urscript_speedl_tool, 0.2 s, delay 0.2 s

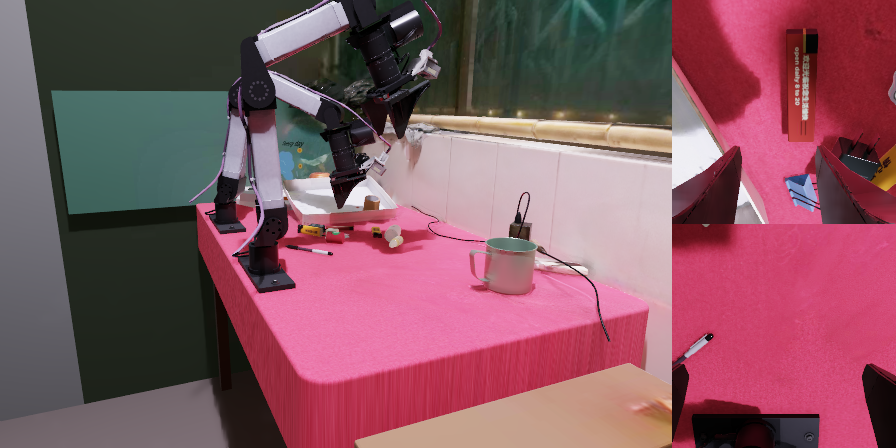R 117 57 1034, 42 89 17, 37 0 -93, 87. L 16 278 1348, 25 97 1, -3 2 -100, 36. Camera 357, 0 25 97, 100 0 0

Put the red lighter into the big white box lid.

speedl(in_tool([0.000, 0.000, 0.000, 0.00, 0.00, 0.00]), a=5) # right
rq_move(0) # right
speedl(in_tool([0.001, 0.001, -0.007, -0.03, 0.00, 0.01]), a=5) # left
rq_move(151) # left
